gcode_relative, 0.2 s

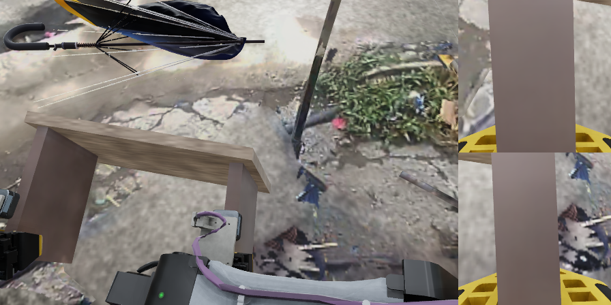R 178 6 123, 61 -26 -75, -16 -97 21, 24. L 207 359 122, 56 -27 -78, -17 -96 21, 25. Camera 3 -1 704, 55 2 -83, 1 -100 -2

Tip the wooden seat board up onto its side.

T1 G91 G1 X2.2 Y0.4 Z2.1 A0.2 B-0.7 C-0.1 S23.3
T2 G91 G1 X0.0 Y-0.3 Z-1.2 A0.4 B0.0 C0.0 S24.7
